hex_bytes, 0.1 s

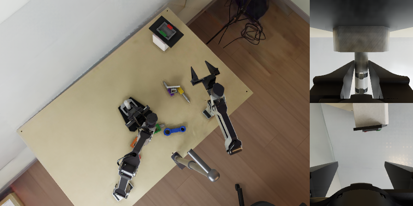R 245 1325 465, -43 1 90, -90 -12 -42, 88. L -146 1422 250, -64 27 72, -74 0 -67, 26. Camera 1495, 0 98 19, 100 0 0

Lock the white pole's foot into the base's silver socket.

8008008008008008000007FE805810800800800E15
